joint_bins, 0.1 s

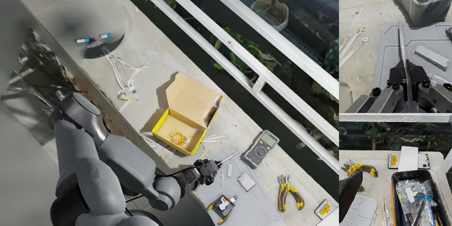R joints -89 40 23 137 56 -30 35, 426 -211 201, 82 12 -56, 14 -99 0, 100. L joints 48 -36 47 -115 -58 -8 -58, 391 175 17, 79 -3 -61, -4 -100 -1, 4. Camera 100 84 1146, 21 30 -93, 82 -57 0

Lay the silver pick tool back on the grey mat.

128 128 128 128 128 128 128 255 128 128 128 128 126 128 129 56
